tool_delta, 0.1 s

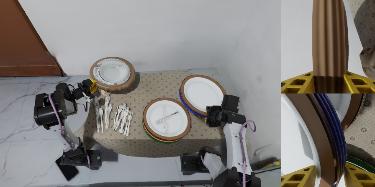R 369 822 367, -5 87 49, -3 49 -87, 33. L -242 826 553, 75 8 65, -4 100 -7, 29. Camera 965, 2 86 51, 100 -2 0

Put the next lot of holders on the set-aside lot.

R530500515502510514467 L500500500500500500471
